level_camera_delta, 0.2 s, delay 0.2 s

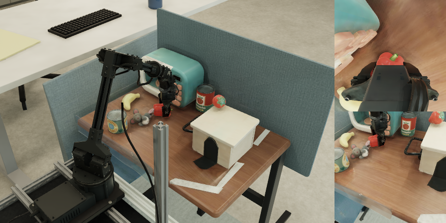R -11 709 1020, -1 99 13, 18 13 -98, 47. Camera 734, 0 58 82, 100 0 0

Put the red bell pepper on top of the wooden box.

R504466495501500500493
